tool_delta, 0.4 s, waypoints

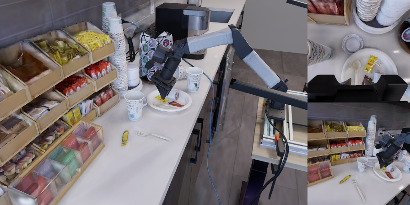R 55 618 1125, -39 91 15, 41 2 91, 43. Camera 681, 0 50 86, 100 0 0

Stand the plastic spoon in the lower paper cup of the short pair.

R516497510502499502501
